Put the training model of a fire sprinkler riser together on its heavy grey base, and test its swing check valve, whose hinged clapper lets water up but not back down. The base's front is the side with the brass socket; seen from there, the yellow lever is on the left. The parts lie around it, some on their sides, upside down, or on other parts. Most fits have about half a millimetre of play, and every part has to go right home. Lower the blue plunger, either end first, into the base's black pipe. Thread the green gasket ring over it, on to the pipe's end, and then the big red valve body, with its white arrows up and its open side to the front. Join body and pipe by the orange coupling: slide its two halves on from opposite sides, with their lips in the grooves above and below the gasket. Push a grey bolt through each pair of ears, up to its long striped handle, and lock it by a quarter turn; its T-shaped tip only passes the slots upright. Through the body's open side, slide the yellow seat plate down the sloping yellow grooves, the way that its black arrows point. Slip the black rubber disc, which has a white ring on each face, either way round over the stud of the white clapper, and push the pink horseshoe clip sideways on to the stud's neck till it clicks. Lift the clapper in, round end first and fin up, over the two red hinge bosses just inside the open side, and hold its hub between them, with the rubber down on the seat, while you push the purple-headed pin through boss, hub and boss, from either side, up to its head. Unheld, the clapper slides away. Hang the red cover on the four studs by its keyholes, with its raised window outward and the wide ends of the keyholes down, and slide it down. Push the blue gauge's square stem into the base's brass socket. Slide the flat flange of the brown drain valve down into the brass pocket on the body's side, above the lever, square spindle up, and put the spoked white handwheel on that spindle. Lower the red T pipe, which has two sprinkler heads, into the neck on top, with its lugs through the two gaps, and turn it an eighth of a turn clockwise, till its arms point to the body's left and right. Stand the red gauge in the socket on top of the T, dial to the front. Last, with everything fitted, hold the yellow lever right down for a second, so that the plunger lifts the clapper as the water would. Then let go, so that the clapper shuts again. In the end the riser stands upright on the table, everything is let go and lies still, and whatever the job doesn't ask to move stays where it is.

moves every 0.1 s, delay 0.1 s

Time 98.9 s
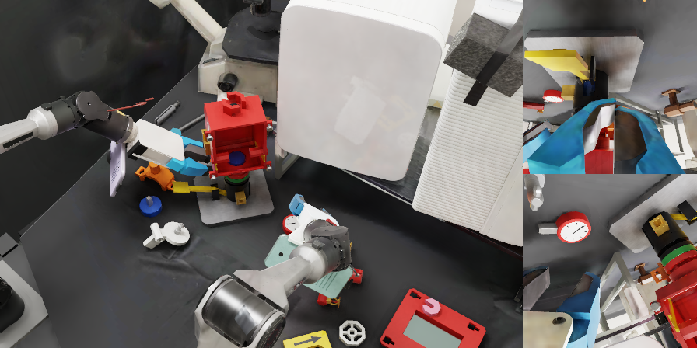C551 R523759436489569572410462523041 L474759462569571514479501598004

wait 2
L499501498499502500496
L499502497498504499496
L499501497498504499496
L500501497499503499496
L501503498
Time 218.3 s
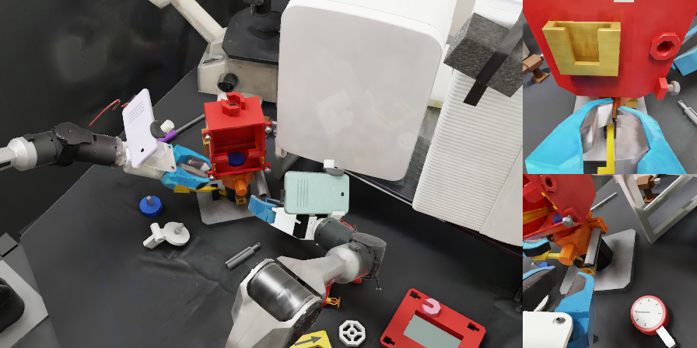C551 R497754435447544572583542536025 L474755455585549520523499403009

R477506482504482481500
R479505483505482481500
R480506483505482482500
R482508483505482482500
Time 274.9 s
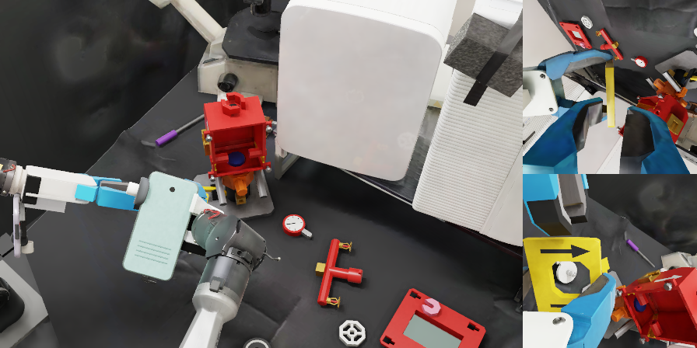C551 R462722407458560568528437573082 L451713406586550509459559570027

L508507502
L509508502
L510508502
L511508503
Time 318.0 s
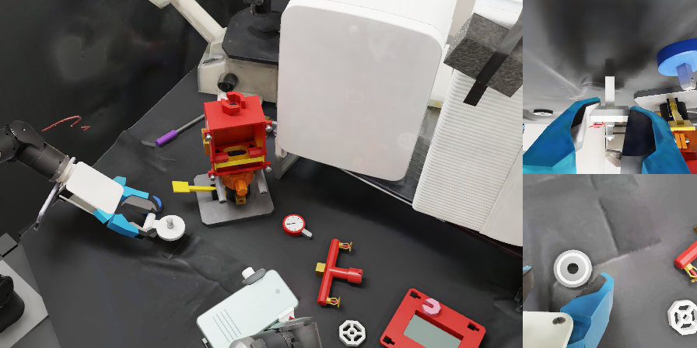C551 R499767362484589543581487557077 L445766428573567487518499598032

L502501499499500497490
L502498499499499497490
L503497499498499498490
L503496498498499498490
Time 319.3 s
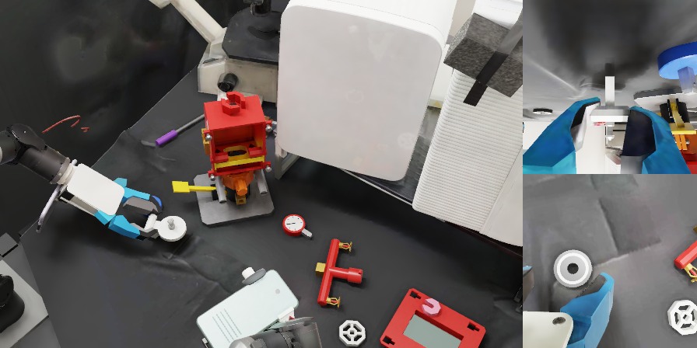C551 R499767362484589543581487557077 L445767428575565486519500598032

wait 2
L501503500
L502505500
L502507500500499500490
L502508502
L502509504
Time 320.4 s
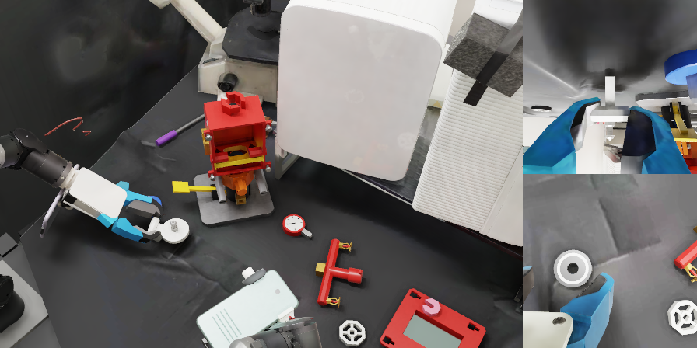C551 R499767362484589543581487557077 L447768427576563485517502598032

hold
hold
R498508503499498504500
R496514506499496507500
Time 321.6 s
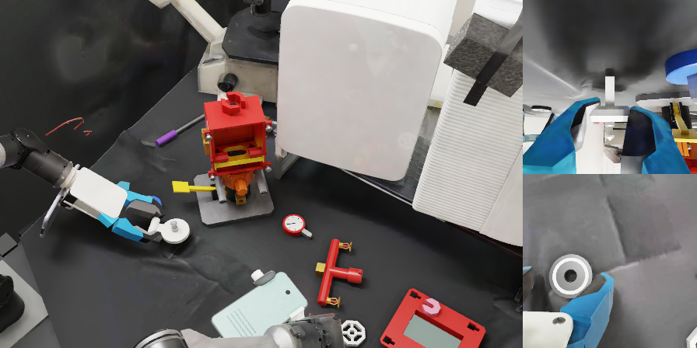C551 R497776364469587538577500563077 L447768427576563485517503598032

R497504506
R497503506
R497502504
R495501502
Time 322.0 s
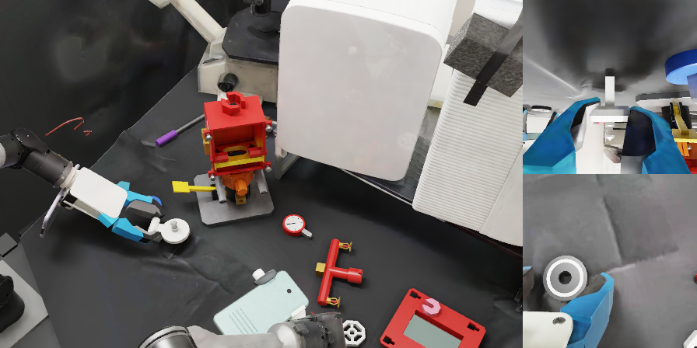C551 R498776366469587538577500563077 L447768427576563485517503598032

R495501502
R495501502
R495501501
R495501501
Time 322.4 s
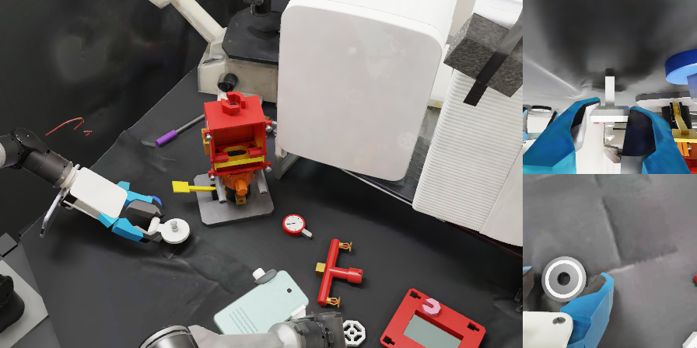C551 R498776366469587538577500563077 L447768427576563485517503598032

R497501500
hold
hold
hold
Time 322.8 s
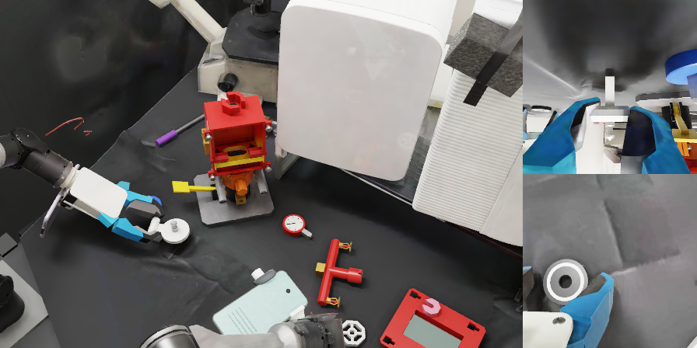C551 R497777366468587539577500563077 L447768427576563485517503598032

R500500500500500500460
R500500500500500500460
R500500500500500500460
R502500500500500499460
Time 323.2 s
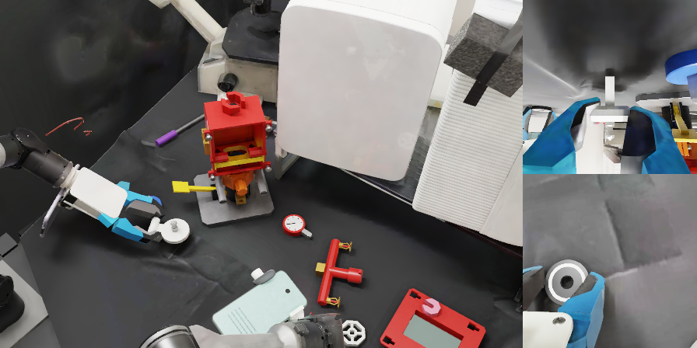C551 R496777366468586539577501563053 L447768427576563485517503598032

R501500500500500499460
R501500500500500500460
R501487500501501498490
R501474500501502495490
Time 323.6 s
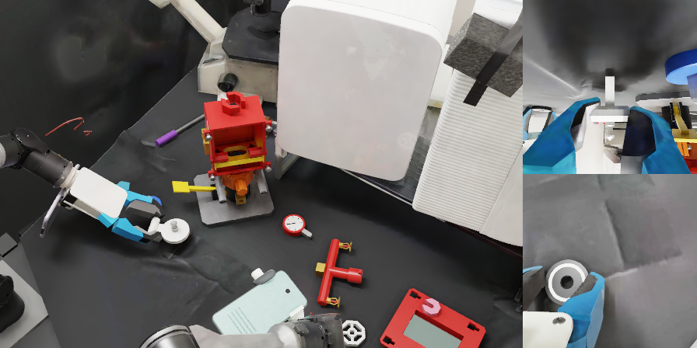C551 R496776366468586539578500563053 L447768427576563485517503598032

R498462504503505491490
R493455506505506488490
R480457519503502493490
R471460530501498499490
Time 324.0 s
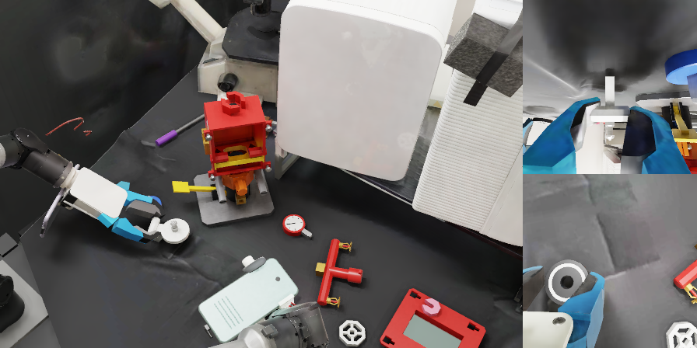C551 R495764370481588544580488559053 L447768427576563485517503598032

R469468534499496503490
R472474532497496504490
R474481529496495504490
R475484528496496503490
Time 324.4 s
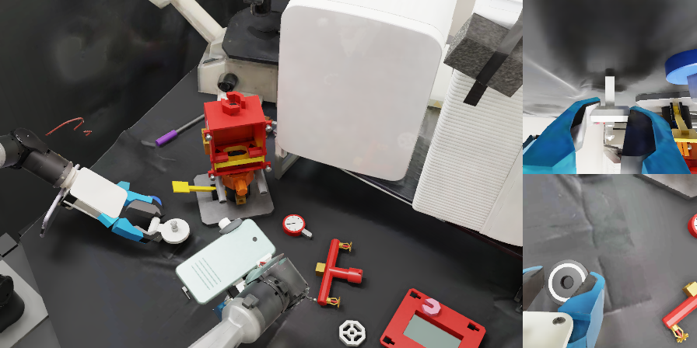C551 R487756382476587543577490563053 L447768427576563485517503598032

R474485528497496502490
R475485529497496502490
R476486531498497501490
R476487531498497501490
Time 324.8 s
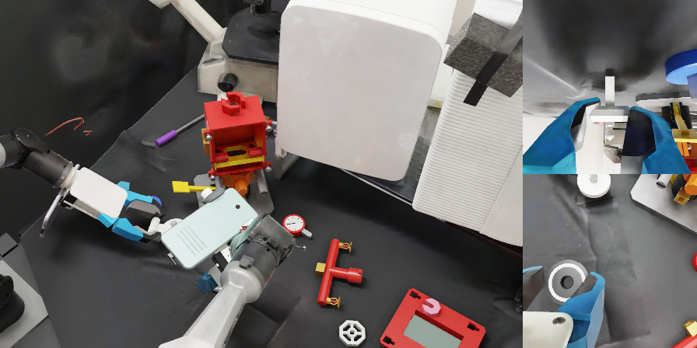C551 R478752392471587539573495568053 L447768427576563485517503598032

R476488531498497501490
R476489533499497501490
R476489533499497500490
R476490532499497500490
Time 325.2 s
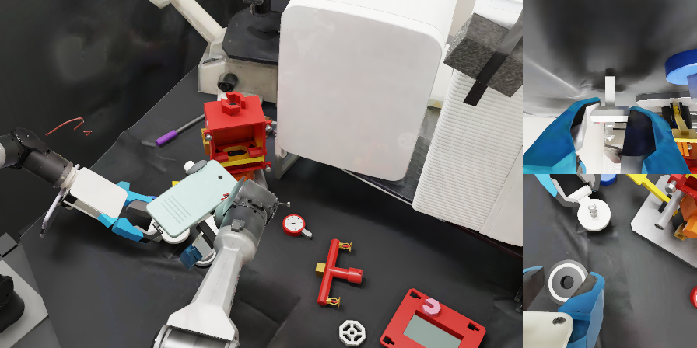C551 R469748405467587535570497572053 L447768427576563485517503598032

R476491533499498500490
R475493532499497501490
R475495530499497501490
R478501526499497500490
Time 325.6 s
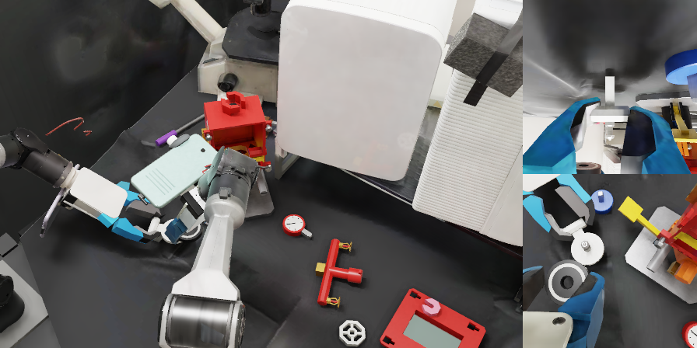C551 R461747418465587535567498574053 L447768427576563485517503598032

R481506522498497500490
R485508518498497500490
R489507515498497500490
R492503511
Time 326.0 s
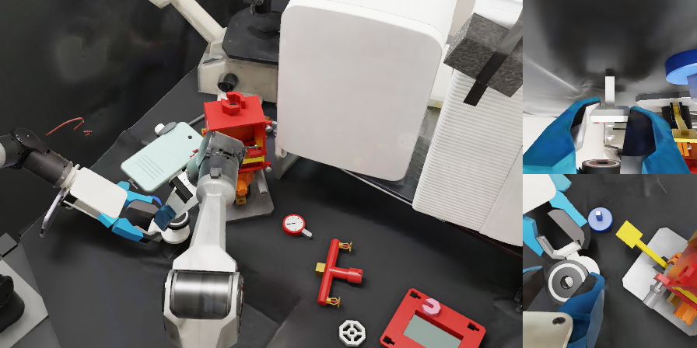C551 R456750425463587532565499576053 L447768427576563485517503598032

R495503505
R498504500
R499505499
R500506499
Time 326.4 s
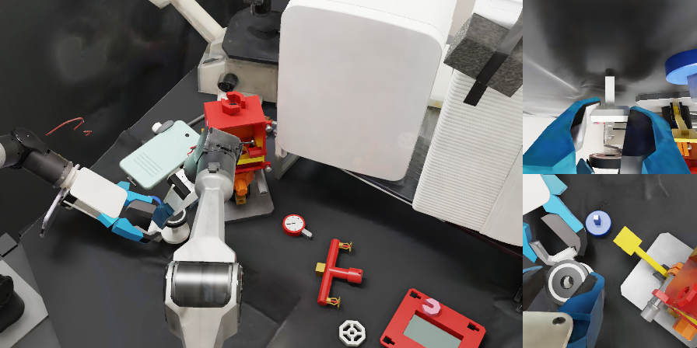C551 R454753427463588530564501577053 L447768427576563485517503598032

R499507500
R499507501
R499505501
R498501501
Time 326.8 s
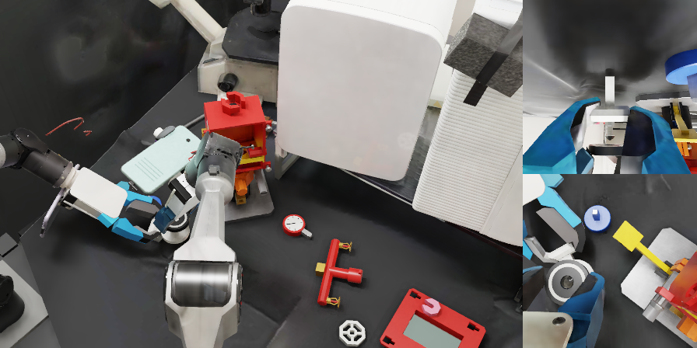C551 R455756427463588530564501577053 L447768427576563485517503598032

R498499501
R498497501
R497497500
R498497500
R498497500
R498497500
R498497500
R499498500
R500498500
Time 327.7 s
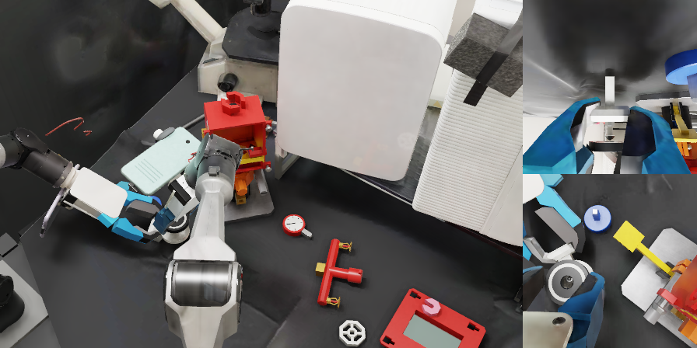C551 R454757427463588530564501577053 L447768427576563485517503598032

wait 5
R498499501498500500490
R497499502497500500490
R496499503496500501490
R495502500494500500490
R497505497494500500490
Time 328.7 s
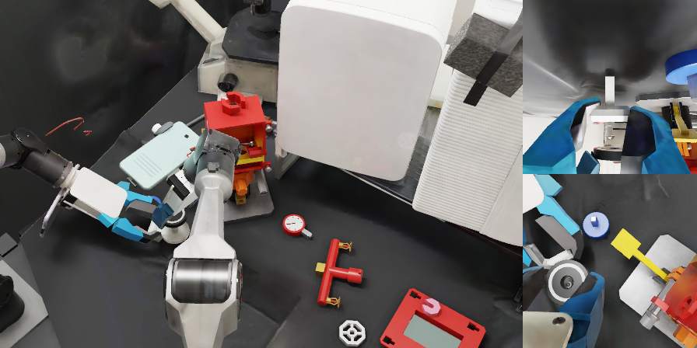C551 R453755429462588530564501577053 L447768427576563485517503598032

R499507496495500500490
R502508495496499499490
R502508496496499499490
R502508496497499499490
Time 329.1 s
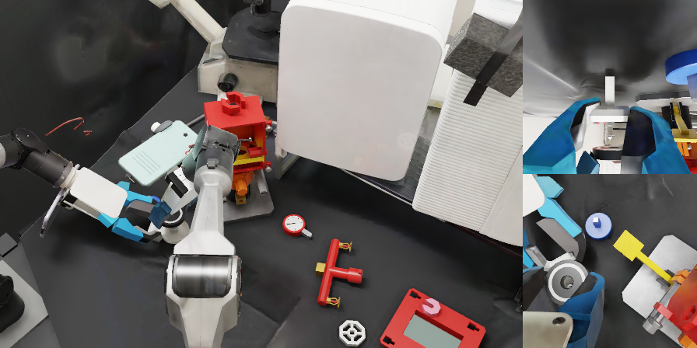C551 R452755429462588528564504577053 L447768427576563485517503598032

R502508497497499499490
R502508497497499499490
R502509495497500499490
R501509496497500499490
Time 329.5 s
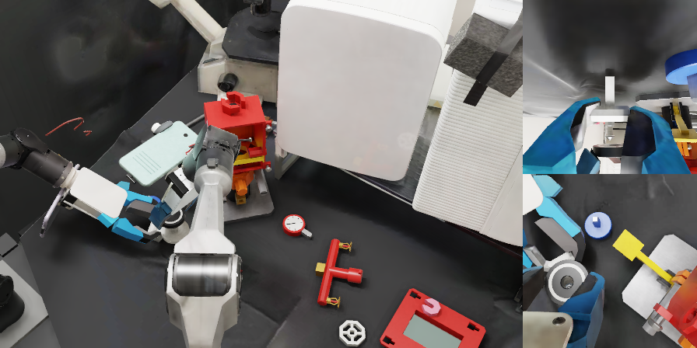C551 R452756429462588527564504577053 L447768427576563485517503598032

R502509496
R502509497
R502510497
R502512497
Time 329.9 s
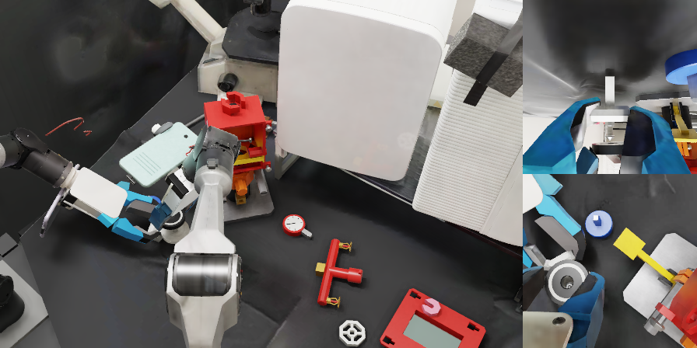C551 R452757428462588527564505577053 L447768427576563485517503598032

R502514498
R502512499
R502512499
R500500500500500500490
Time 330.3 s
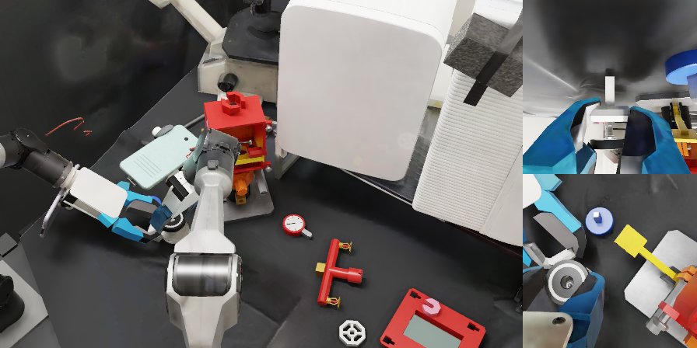C551 R452758428462589526564505577053 L447768427576563485517503599032

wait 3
R501499500
R501496500499500499490
R501496500
R501497499
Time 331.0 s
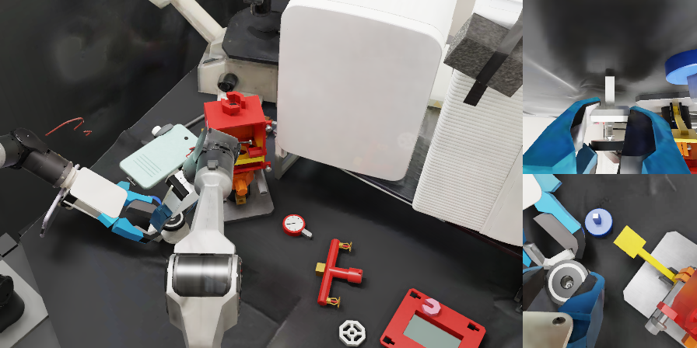C551 R452756429462588528564504577053 L447768427576563485517503599032

R501501497
R501503496
R502503496
R502504496
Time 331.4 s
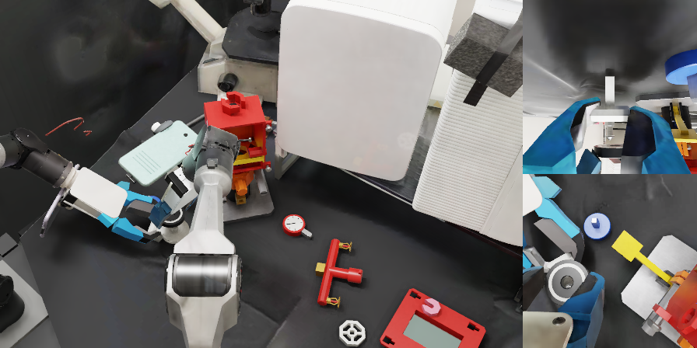C551 R452756429462588528564503577053 L447768427576563485517503599032

R502504497
R502503498
R501502499
hold
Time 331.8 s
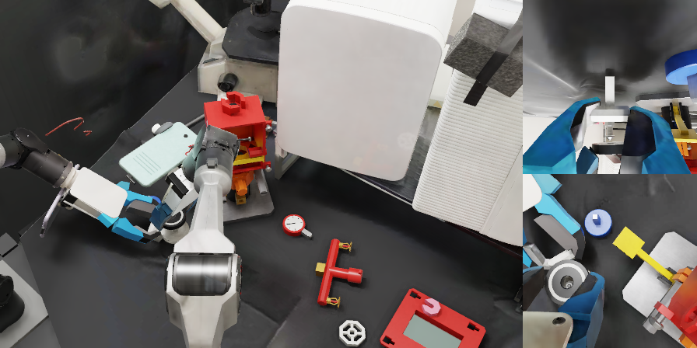C551 R453757429462589526564504577053 L447768427576563485517503599032

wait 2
R501499498503500501490
R503498496505500502490
R502498496505500502490
R501494501505500502490
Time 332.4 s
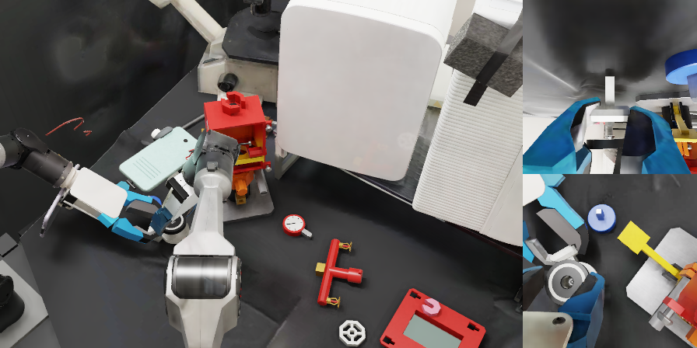C551 R453758426462589526563504577053 L447768427576563485517503598032

R500495502503501501490
R500495503
R500495503
R500495503
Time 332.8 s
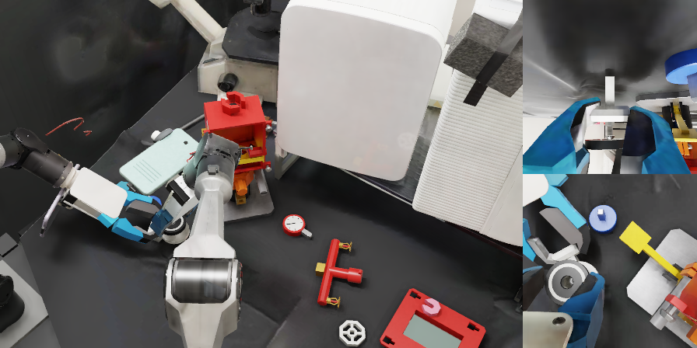C551 R453758426462588527563503578053 L447768427576563485518502598032

R500496503
R500497503
R500498502
hold
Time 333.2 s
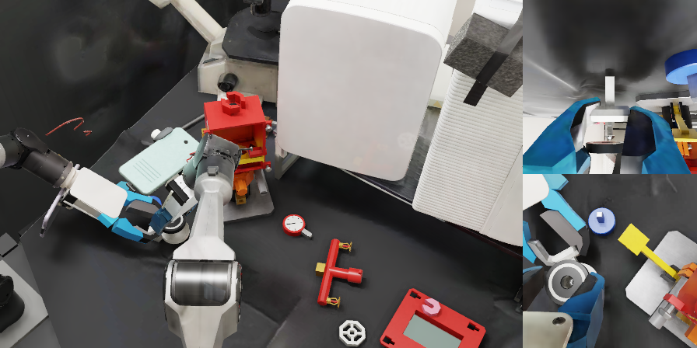C551 R453757427461588529564502577053 L447768427576563485517503598032

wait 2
R502501501
R503501503
R502502503
R501503502
R500504501
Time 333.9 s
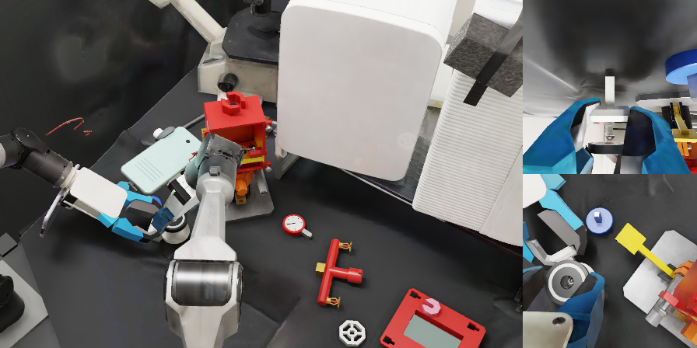C551 R453756427462587530564502577053 L447768427576563485517503598032

R500505501
R500507501
R500507500
R500508500
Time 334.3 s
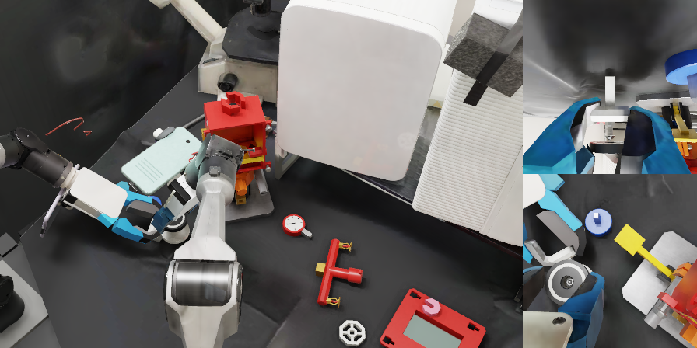C551 R453757427461587531564501577053 L447768427576563485517503598032

R500509499
R500510499
R500512500
R500513500
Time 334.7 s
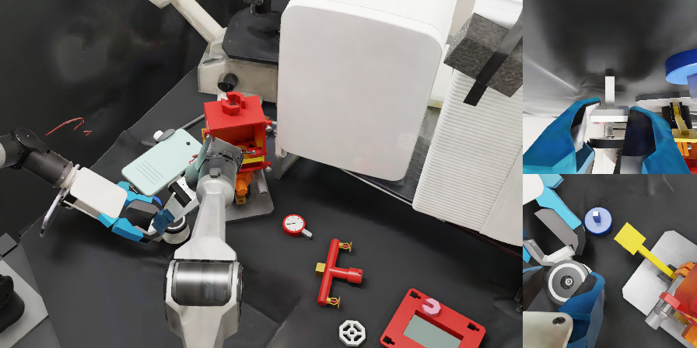C551 R453758427461587531564501577053 L447768427576563485517503598032

R500514500
R500512500
R501513500
R501514500
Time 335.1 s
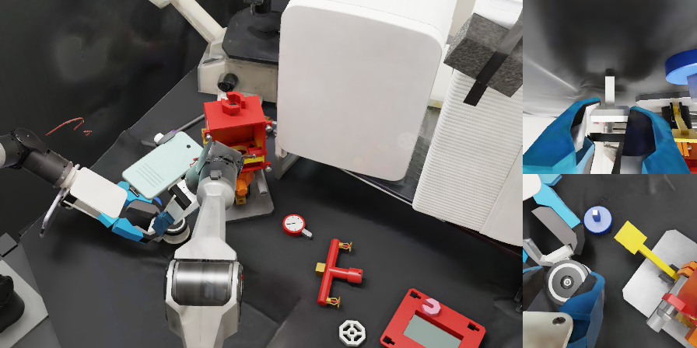C551 R453760427461587531564501577053 L447768427576563485517503598032

R501513500
R501513500
R501514499
R500513499
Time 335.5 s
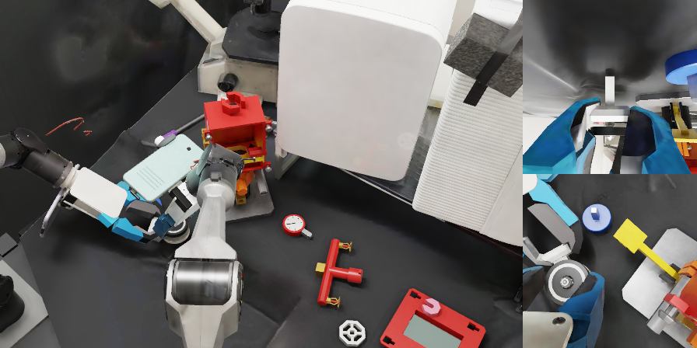C551 R453762427461587531564501577053 L447768427576563485517503598032

R500513499
R501511500
R501510500
R501508500
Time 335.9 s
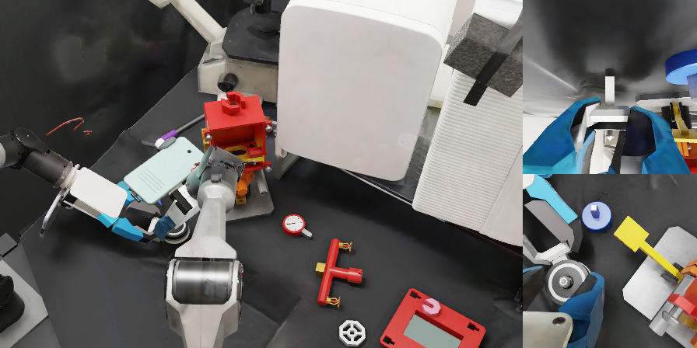C551 R453763427461587531564501577053 L447768427576563485517503598032

R501508499
R501508499
R500506500
R501504500
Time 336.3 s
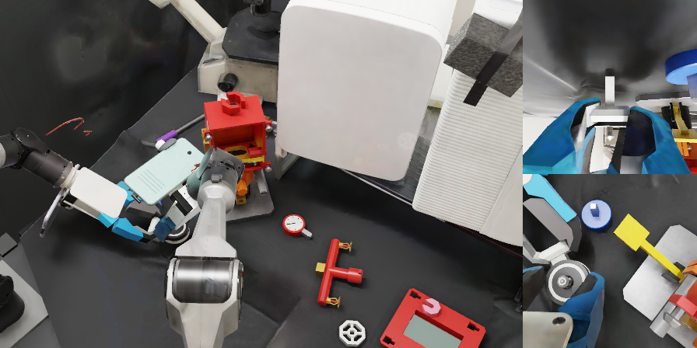C551 R453764427461587530564502577053 L447768427576563485517503598032

R501503500
R500503500
R500500500
hold
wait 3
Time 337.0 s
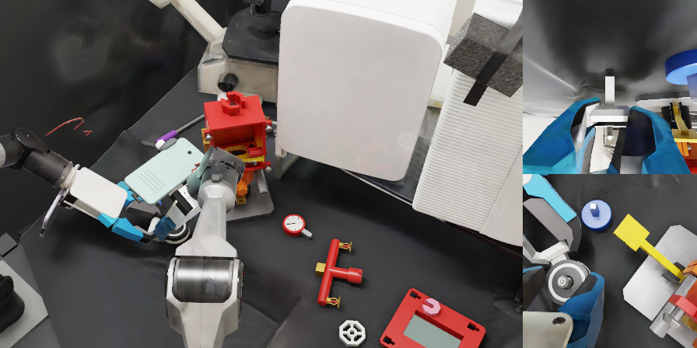C551 R453764427461587530564502577053 L447768427576563485517503598032

R500500500501500500516
R500500500501500500516
R500500500501500500513
hold
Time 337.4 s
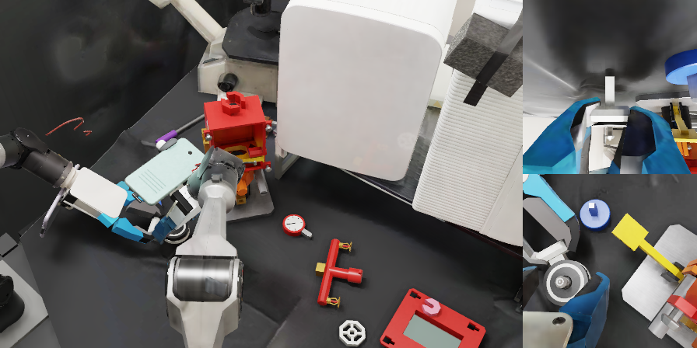C551 R453765428461587530564502577067 L447768427576563485517503598032

R499498498
R499497499
R499497500
R505485496
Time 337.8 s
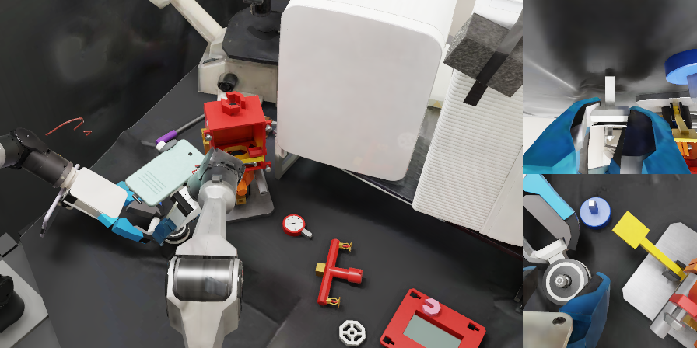C551 R454765427461587530564502577068 L447768427576563485517503598032

R510473491
R524466485500497496500
R536464480500494492500
R544474480502493489500
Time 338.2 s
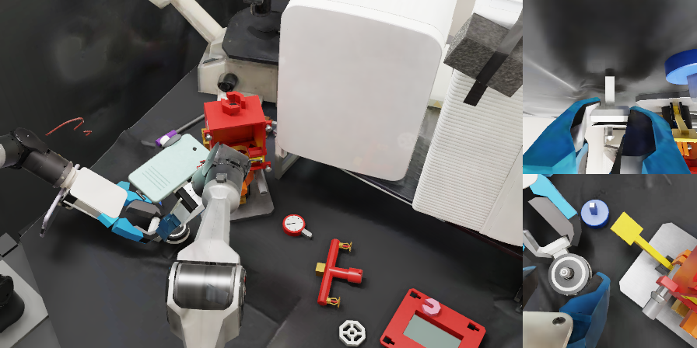C551 R459757425463588531563499578068 L447768427576563485517503598032

R547484481503494488500
R546490482504494487500
R532495486502496491500
R532498486501496491500
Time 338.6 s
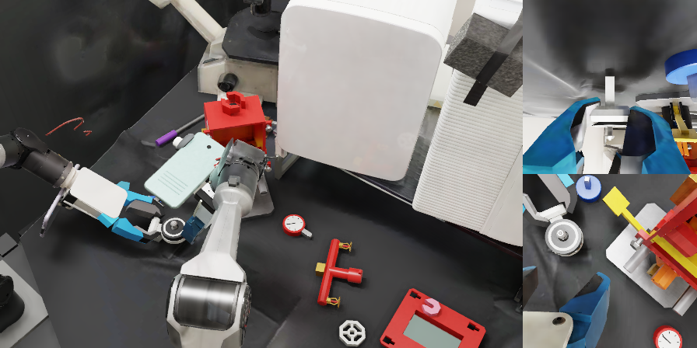C551 R473752420472590533557488581068 L447768427576563485517503598032

R536498485501495490500
R543498483502494488500
R533498486501495491500
R533498486500495490495
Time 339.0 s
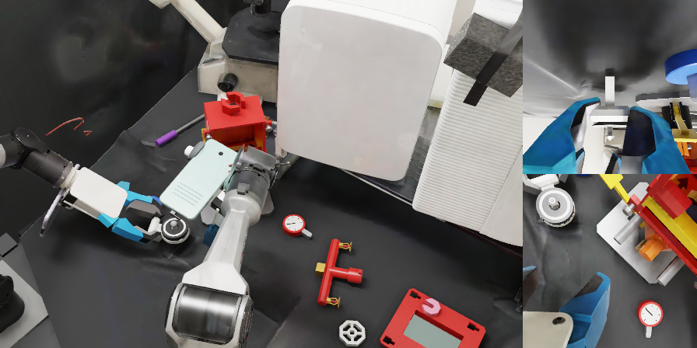C551 R484751416479591535552480583068 L447768427576563485517503598032

R537499485500495489495
R543499482500494487500
R533499485500495490500
R534499487499495490500
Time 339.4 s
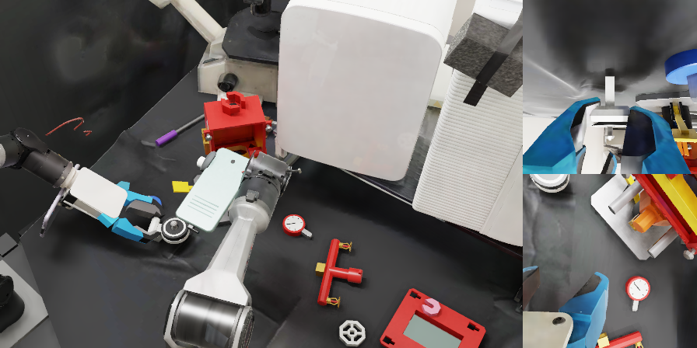C551 R494751412487593535545474585063 L447768427576563485517503598032

R537499487499494489500
R544499485498493487500
R533499487498495490500
R534499486498495490495
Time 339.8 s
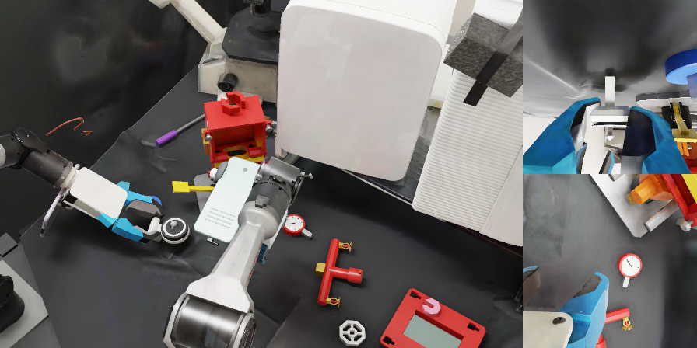C551 R504751410494594534538471588063 L447768427576563485517503598032

R537499485497494490495
R544499484496492488500
R534499486497494490500
R534499487496494490500
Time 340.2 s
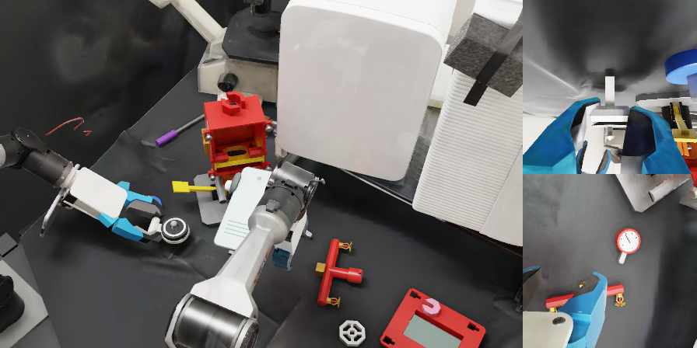C551 R517752406502595532528469591059 L447768427576563485517503598032

R537500487495494490500
R544500485494493489500
R535500488495495491500
R535501488494494491500
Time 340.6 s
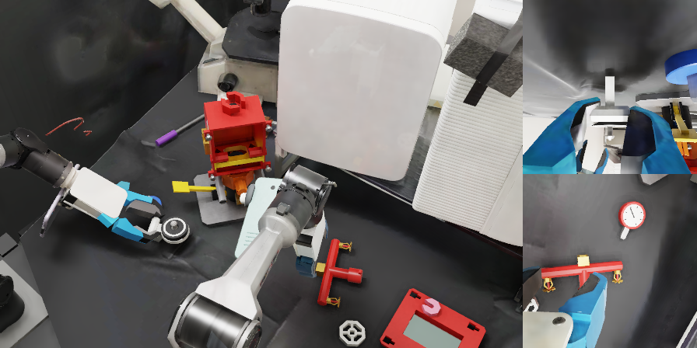C551 R526751402508595529521470593059 L447768427576563485517503598032

R538502488493494491500
R545503486492493490500
R534502488494495492500
R534502488493495492494
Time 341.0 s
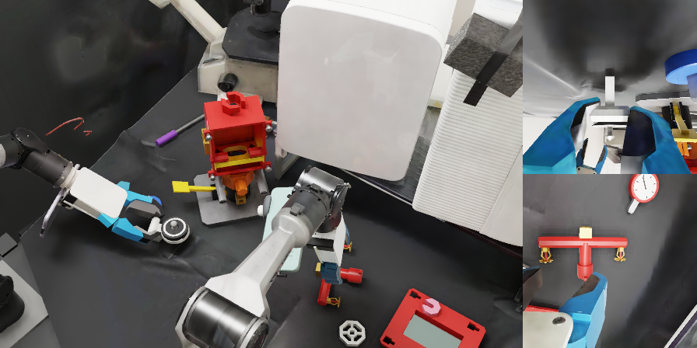C551 R538753398516596524511474596059 L447768427576563485517503598032

R539502488493494492494
R546503487492493491500
R535502489493495493500
R535502489493495493500
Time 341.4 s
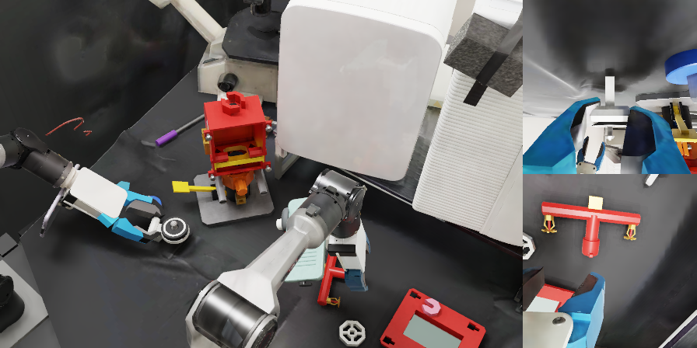C551 R549754395521596519504480598054 L447768427576563485517503598032

R539502490493494493500
R546503487492493492500
R536502490493495494500
R536502490493495494500
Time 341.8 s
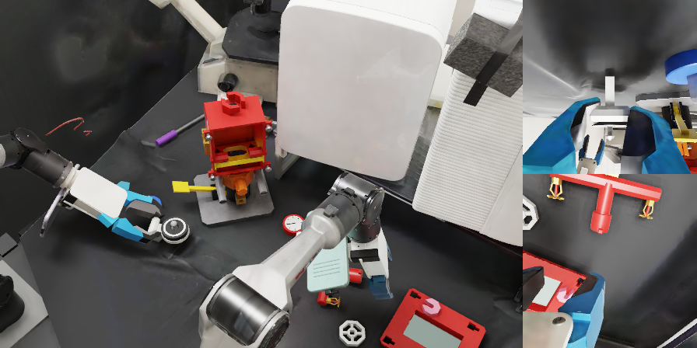C551 R558755392524596514498486599054 L447768427576563485517503598032

R539503491492494494500
R541504489491494494500
R535504489492495495500
R528506489494495495500
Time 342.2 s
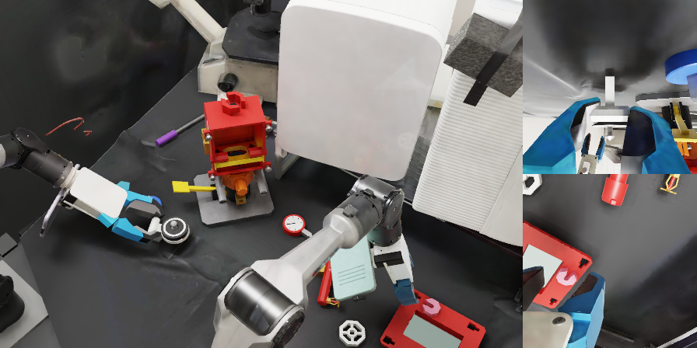C551 R569757390528595510491492599054 L447768427576563485517503598032

R524507491495496495500
R523507494497496494500
R520507496497496495500
R517507496498497496500
